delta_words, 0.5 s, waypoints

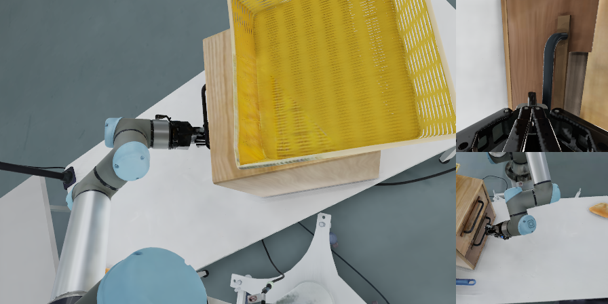R -349 768 252, 72 69 7, 69 -72 7, 0. Camera 887, -40 88 24, 91 42 0

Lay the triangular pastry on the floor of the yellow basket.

R left 87 up 11 near 44 tipnear 5 ccw 5 tipleft 5 open 40
